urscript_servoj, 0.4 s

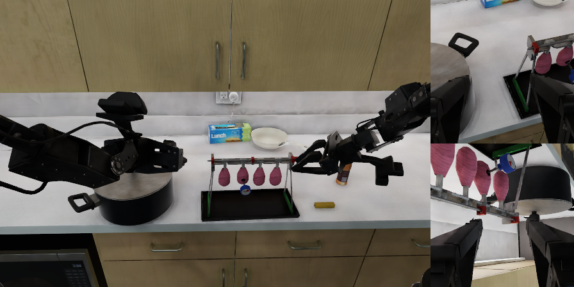R joints -4 7 41 72 46 58, 377 -182 226, 36 66 -66, -87 48 0, 39. L joints -35 -19 66 -36 -34 24, 327 142 300, 91 -26 -33, -27 -96 2, 54. Camera -189 44 591, 88 -3 -47, -3 -100 0
servoj([-0.0730, 0.1204, 0.7146, 1.2511, 0.8044, 1.0099]) # right
rq_move(105) # right
servoj([-0.6133, -0.3329, 1.1505, -0.6367, -0.5949, 0.4263]) # left
rq_move(48) # left

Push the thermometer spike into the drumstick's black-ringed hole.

rq_move(103) # right
servoj([-0.6029, -0.3113, 1.1597, -0.6300, -0.5929, 0.4273]) # left
rq_move(47) # left
